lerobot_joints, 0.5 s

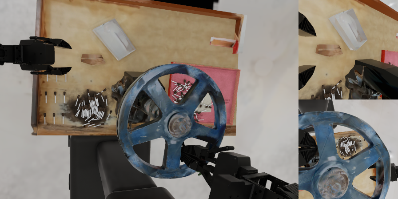R joints -160 -44 108 -123 -129 67 18, 268 -48 395, 9 41 -91, 98 -21 0, 0. L joints -77 62 -92 -81 42 1 -62, 486 227 89, 0 -71 -71, -100 0 -1, 55. Camera 460 204 905, -12 -29 -95, 3 -96 29
{"right_j1.pos": -160.4, "right_j2.pos": -44.3, "right_j3.pos": 108.3, "right_j4.pos": -123.3, "right_j5.pos": -128.5, "right_j6.pos": 67.1, "right_j7.pos": 17.6, "right_grip.pos": 0, "left_j1.pos": -76.8, "left_j2.pos": 61.9, "left_j3.pos": -91.8, "left_j4.pos": -81.3, "left_j5.pos": 41.5, "left_j6.pos": 0.6, "left_j7.pos": -62.3, "left_grip.pos": 58}

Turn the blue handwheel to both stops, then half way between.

{"right_j1.pos": -158.9, "right_j2.pos": -41.8, "right_j3.pos": 106.2, "right_j4.pos": -122.2, "right_j5.pos": -133.1, "right_j6.pos": 66.5, "right_j7.pos": 13.1, "right_grip.pos": 0, "left_j1.pos": -76.8, "left_j2.pos": 61.9, "left_j3.pos": -91.8, "left_j4.pos": -81.3, "left_j5.pos": 41.5, "left_j6.pos": 0.6, "left_j7.pos": -62.3, "left_grip.pos": 59}
